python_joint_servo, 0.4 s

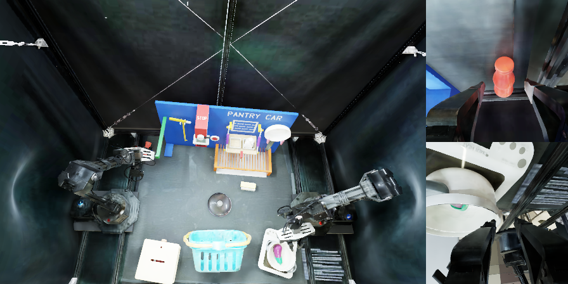R joints 16 -26 57 35 65 78, -159 -335 111, -48 -18 -86, 22 -97 8, 21. L joints 67 -3 58 67 9 99, 320 370 30, 52 -7 -85, 11 99 -1, 48. Camera -231 66 1244, 45 -4 -89, 1 -100 5
right.servo_j([0.275, -0.453, 0.996, 0.607, 1.128, 1.358])
right.gripper.move(0.021)
left.servo_j([1.178, -0.050, 1.019, 1.173, 0.157, 1.727])
left.gripper.move(0.048)

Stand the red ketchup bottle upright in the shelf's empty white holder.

right.servo_j([0.252, -0.471, 0.969, 0.594, 1.160, 1.373])
right.gripper.move(0.022)
left.servo_j([1.189, -0.003, 0.998, 1.365, 0.138, 1.552])
left.gripper.move(0.050)
